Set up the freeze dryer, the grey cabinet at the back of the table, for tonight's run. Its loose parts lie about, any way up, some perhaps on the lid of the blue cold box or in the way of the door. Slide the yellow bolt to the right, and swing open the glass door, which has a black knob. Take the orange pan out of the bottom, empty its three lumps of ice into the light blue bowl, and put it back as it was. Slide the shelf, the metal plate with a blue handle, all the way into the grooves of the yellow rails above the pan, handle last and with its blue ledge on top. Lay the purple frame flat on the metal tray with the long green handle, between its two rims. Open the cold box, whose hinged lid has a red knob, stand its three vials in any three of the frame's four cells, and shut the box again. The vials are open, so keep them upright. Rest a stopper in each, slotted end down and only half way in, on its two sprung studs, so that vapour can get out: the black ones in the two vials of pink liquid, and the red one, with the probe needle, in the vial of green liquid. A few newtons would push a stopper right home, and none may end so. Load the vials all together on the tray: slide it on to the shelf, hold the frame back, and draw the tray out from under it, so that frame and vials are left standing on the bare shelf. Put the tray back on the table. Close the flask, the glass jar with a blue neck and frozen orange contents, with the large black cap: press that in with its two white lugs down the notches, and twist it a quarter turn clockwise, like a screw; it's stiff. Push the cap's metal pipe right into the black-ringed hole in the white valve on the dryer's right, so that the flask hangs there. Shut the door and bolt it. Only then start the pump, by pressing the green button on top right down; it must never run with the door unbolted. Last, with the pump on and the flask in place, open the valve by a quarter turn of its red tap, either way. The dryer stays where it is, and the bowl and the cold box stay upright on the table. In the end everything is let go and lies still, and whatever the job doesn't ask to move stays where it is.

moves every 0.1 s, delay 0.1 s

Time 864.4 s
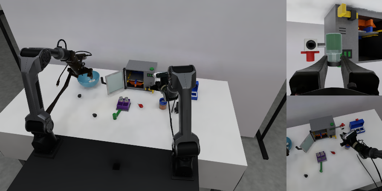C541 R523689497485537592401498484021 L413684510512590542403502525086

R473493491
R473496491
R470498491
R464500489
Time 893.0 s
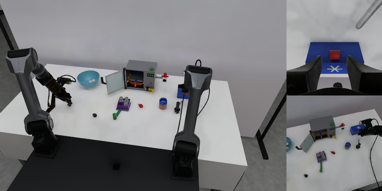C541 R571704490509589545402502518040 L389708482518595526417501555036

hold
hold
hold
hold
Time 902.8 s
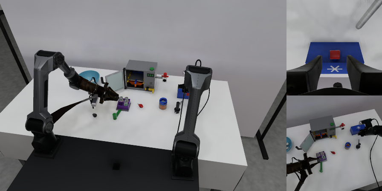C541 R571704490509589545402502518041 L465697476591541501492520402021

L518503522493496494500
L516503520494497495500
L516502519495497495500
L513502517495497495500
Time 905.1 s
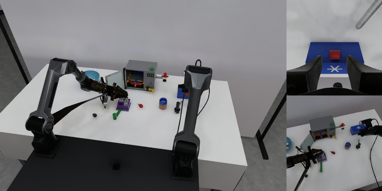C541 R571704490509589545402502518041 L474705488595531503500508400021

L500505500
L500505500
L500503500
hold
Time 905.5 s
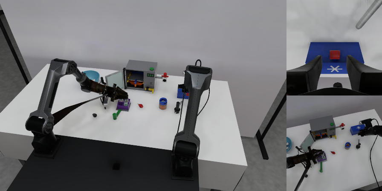C541 R571704490509589545402502518041 L474707488595531503500508400021

hold
hold
L499500500500500500514
L499500500500500500508
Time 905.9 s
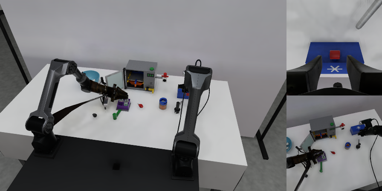C541 R571704490509589545402502518041 L474707488595531503500509400025

hold
hold
hold
hold
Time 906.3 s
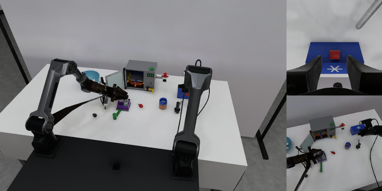C541 R571704490509589545402502518041 L474706488595531503500509400030

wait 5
L493490500
L485480500
L481477493506504503500
L478478488512508505500
L481487483516512507500
L484494480519514508500
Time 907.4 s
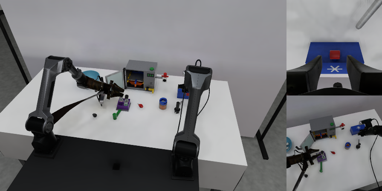C541 R571704490509589545402502518041 L469699486594534500493518402030

L486499480520515508500
L486501480520515509500
L486503482521515509505
L485503483521515509505
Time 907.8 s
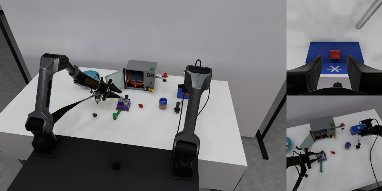C541 R571704490509589545402502518041 L465697480591541491475537411031

L485504484521515508500
L486504484521515508500
L486503485520516508500
L486503485520516508500
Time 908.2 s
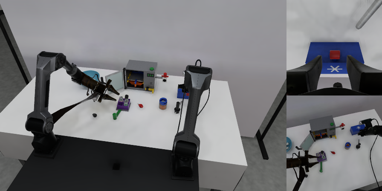C541 R571704490509589545402502518041 L462697475586549486458553426034

L486503485520517508500
L486504484520517507500
L487504484520518507505
L488503483520518507505
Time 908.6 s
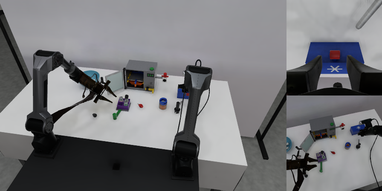C541 R571704490509589545402502518041 L458696470580557481442562447036

L488503484520519506500
L488503485519520506500
L488503486518520505500
L488503486518521505500
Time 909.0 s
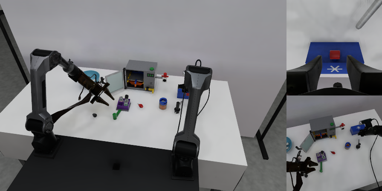C541 R571704490509589545402502518041 L455696465572565476431567473038

L488504487518521505500
L489504488518521505500
L489504489518521505500
L489504490518521504500
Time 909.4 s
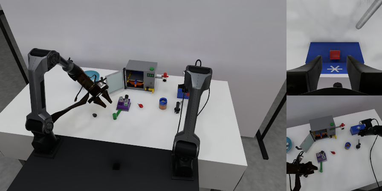C541 R571704490509589545402502518041 L453696460564571471426567502038

L489504492517521504500
L489505493517521504500
L489505494517521504500
L489505495518522504500
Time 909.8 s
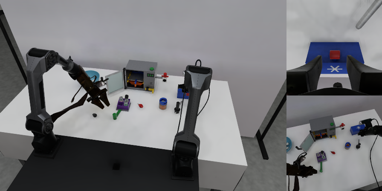C541 R571704490509589545402502518041 L450696457555578469428563530038

L490505497518522504500
L490505498517522504500
L490506499517522504500
L490506500517522504500
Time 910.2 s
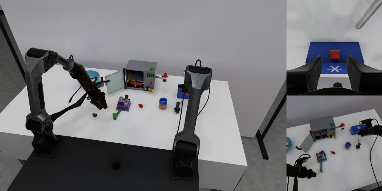C541 R571704490509589545402502518041 L448697455545584470437554556038

L491506501517522503500
L491506503517522503500
L491506504517522503500
L491506505517522503500
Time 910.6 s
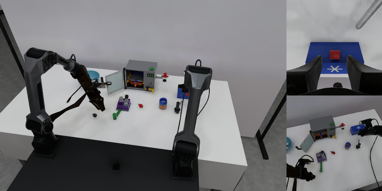C541 R571704490509589545402502518041 L445698454536589473452543577038

L492506506516522503500
L492506507516523504500
L493506508515523504500
L493506508514524504500
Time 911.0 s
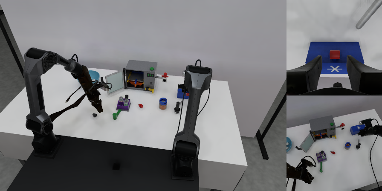C541 R571704490509589545402502518041 L443700454527594478472530591038

L493506508514524503500
L493506509513524503500
L494506510513524503500
L493506509513524504500
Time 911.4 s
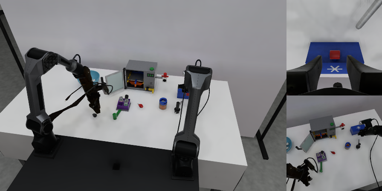C541 R571704490509589545402502518041 L441701454519596482497519598038

L494507509512525504500
L494507509511525504500
L493507508511525504500
L494508508510525504500
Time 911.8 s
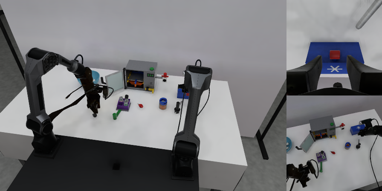C541 R571704490509589545402502518041 L438703456511599487523510597038

L494508508510526505500
L494509507509526505500
L493509507508526505500
L493509507508526505500
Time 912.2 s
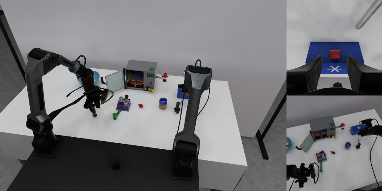C541 R571704490509589545402502518041 L436705457504600493548504588038

L496507505506518503500
L497507505506518503500
L496507505506520504500
L497506504505516503500
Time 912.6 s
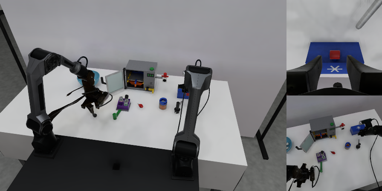C541 R571704490509589545402502518041 L434706458499600497565503576038

L496507504505518503500
L496507505505520503500
L498507504504516503500
L500505503503510502500
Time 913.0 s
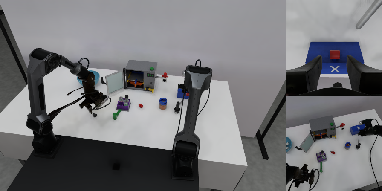C541 R571704490509589545402502518041 L432707458495600501578503562038

L501504502502504500500
L502503502
L502503502
L502503502
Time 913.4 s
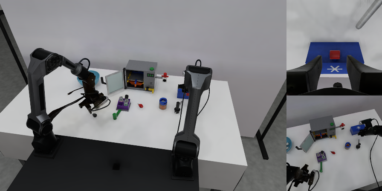C541 R571704490509589545402502518041 L432708458495600502580503560038

L501502501
hold
hold
hold
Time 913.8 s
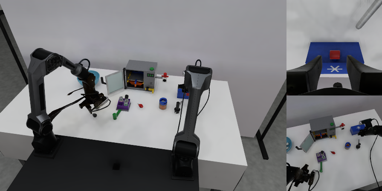C541 R571704490509589545402502518041 L433708459495600503580502560038

hold
L500508500
L500515501
L499519501
L499517501
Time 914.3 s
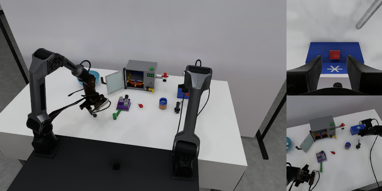C541 R571704490509589545402502518041 L433712459495600503580502560038

L499513501
L499511501
L499509501
L499506501
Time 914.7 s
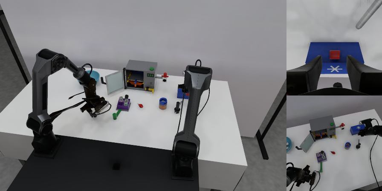C541 R571704490509589545402502518041 L433716459496600503581502559038

L498506501
L498507501
L498508501
L498505501
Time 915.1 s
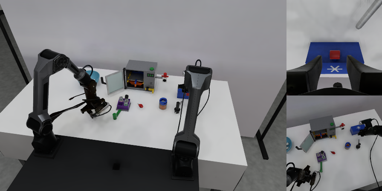C541 R571704490509589545402502518041 L433718459496600503581502559038

L498502501
L498500501
L498500501
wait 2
L499500501500499501495
L499500501500499500495
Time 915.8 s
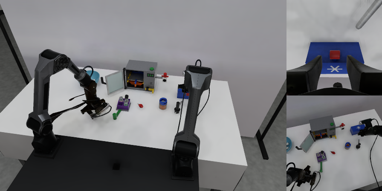C541 R571704490509589545402502518041 L433719459495600503581502559037

L499500500500499500491
L500500501500499500491
L500500500500500500491
L500500500500500500491
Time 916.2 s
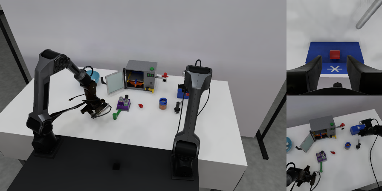C541 R571704490509589545402502518041 L433719459495600503581502559024

L501500500500500500491
L501500500500500500491
L500500500500500500495
L501500500500500500495
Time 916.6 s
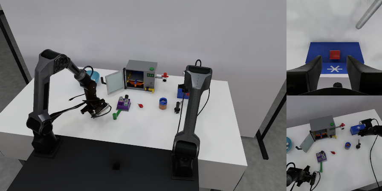C541 R571704490509589545402502518041 L433719459495600503581502559021

L501500500500500500495
L500500500500500500505
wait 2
L502488500501499500500
L503476499502499499500
L507472501509496496500
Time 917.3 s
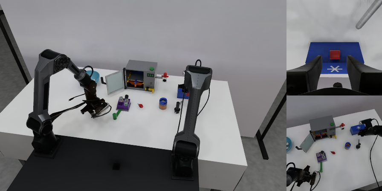C541 R571704490509589545402502518041 L433717459496600504580501561021

L511473500514494494500
L514480499517491491500
L518483502518490487500
L520484503515489483500
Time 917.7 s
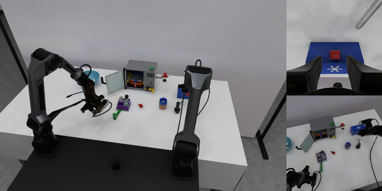C541 R571704490509589545402502518041 L436710458501598519574486566021

L520483504513489481500
L520483503510488479500
L520483503508488478500
L521483502506489478500
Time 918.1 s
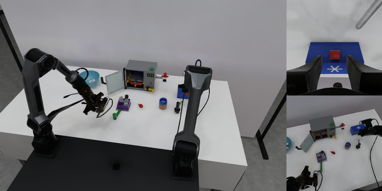C541 R571704490509589545402502518041 L441707459516593532560465572021

L520483503505489478500
L519483504501488477500
L518483503497488476500
L518484503494489476500
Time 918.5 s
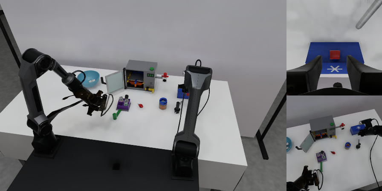C541 R571704490509589545402502518041 L446703460532587537541452578021

L518484502493490476500
L518485503493491477500
L518486503493491477500
L517487504492491477500
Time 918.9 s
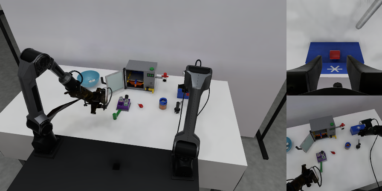C541 R571704490509589545402501518041 L451699461548580536519450585021

L517489505491491477500
L517490507491491477500
L517490509491491478500
L518489513491491478500
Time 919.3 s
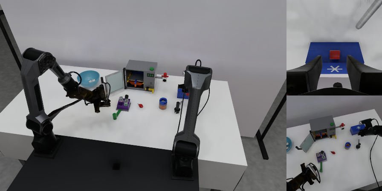C541 R571704490509589545402501518041 L455698463562571533500457590021

L518488518491491477500
L519489524492490477500
L519490528492491477500
L520492535492492477500
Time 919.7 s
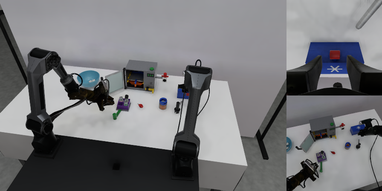C541 R571704490509589545402501518041 L460697468573560533483470594021

L519493540491493478500
L514493531494496483500
L512494526495498486500
L512495523497500488500
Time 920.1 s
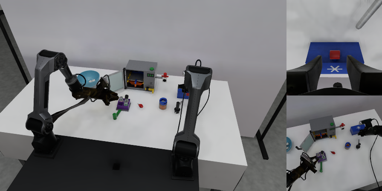C541 R571704490509589545402501518041 L464698479581549534471483594021

L511496523497500488500
L509495520498500489500
L508494516498501491500
L506496511499501493500
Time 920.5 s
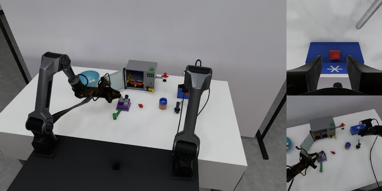C541 R571704490509589545402501518041 L467699485585542532469490595021

L505498508500501494500
L504499507501500495500
L503500507501500495500
L503499507502500496500
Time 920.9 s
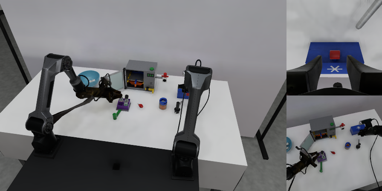C541 R571704490509589545402501518041 L468701487586540531470493595021

L502497507502500496500
L502495506502500497500
L501495505502499497500
L500495504
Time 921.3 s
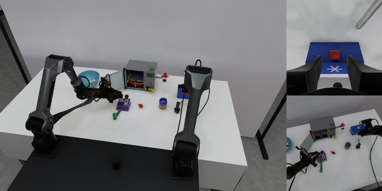C541 R571704490509589545402501518041 L468702487587538530470493595021

L500495504
L500495504
L500495504
L500496503
